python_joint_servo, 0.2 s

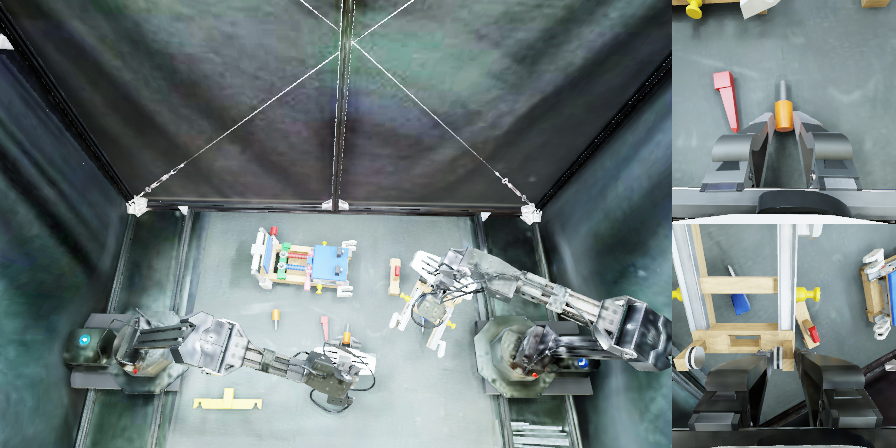R joints -31 -22 33 0 66 -92, 145 -222 184, 11 17 -98, 46 87 21, 17. L joints -11 40 -8 39 67 69, 37 -33 24, 57 -8 -81, -14 -99 -1, 16. Camera -215 28 1236, 44 -2 -90, 1 -100 3
right.servo_j([-0.532, -0.380, 0.579, 0.004, 1.146, -1.600])
right.gripper.move(0.017)
left.servo_j([-0.184, 0.693, -0.140, 0.677, 1.161, 1.196])
left.gripper.move(0.016)

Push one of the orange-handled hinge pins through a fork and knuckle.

right.gripper.move(0.001)
left.servo_j([-0.184, 0.641, -0.156, 0.665, 1.200, 1.239])
left.gripper.move(0.002)
